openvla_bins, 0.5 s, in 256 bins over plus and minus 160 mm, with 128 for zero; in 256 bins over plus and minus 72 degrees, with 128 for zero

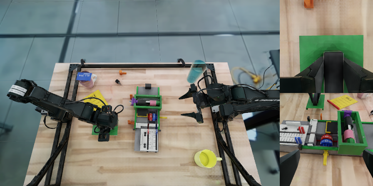R 210 67 786, -85 24 48, -2 -91 42, 81. L -162 185 875, 30 40 87, -1 91 -42, 22. Camera 937, -1 -42 -91

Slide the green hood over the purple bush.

128 128 128 128 128 128 254 113 91 55 128 128 128 0
